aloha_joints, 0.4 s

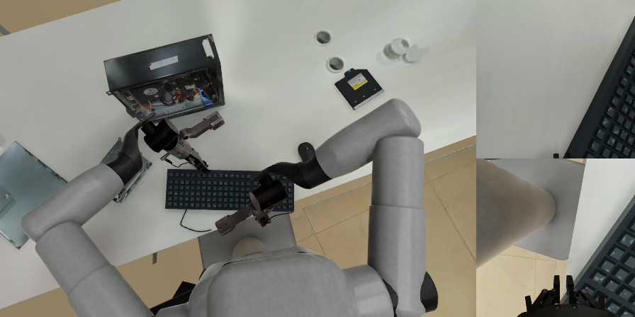R joints 91 19 -133 -118 70 44 6, 169 -44 31, -18 10 -98, 95 28 -15, 9. L joints -76 35 107 -80 -60 49 -40, 377 99 34, -21 -32 -92, -88 -36 32, 8. Camera 174 19 1006, 20 -4 -98, -20 -98 0
[-1.332, 0.613, 1.871, -1.398, -1.045, 0.856, -0.691, 0.12, 1.595, 0.336, -2.313, -2.066, 1.228, 0.767, 0.107, 0.13]

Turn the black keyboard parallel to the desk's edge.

[-1.335, 0.592, 1.875, -1.370, -1.039, 0.854, -0.717, 0.27, 1.562, 0.350, -2.286, -2.078, 1.230, 0.818, 0.073, 0.26]
